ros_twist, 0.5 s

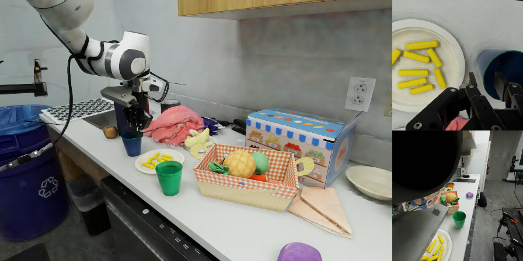R 560 374 104, -6 15 -99, -17 97 16, 30. Camera 189 -360 432, 62 68 -38, 73 -68 -3

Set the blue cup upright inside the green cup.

twist: {linear: {x: -0.001, y: 0.001, z: -0.012}, angular: {x: -0.01, y: 0.00, z: 0.00}}
gripper: {position: 0.030}
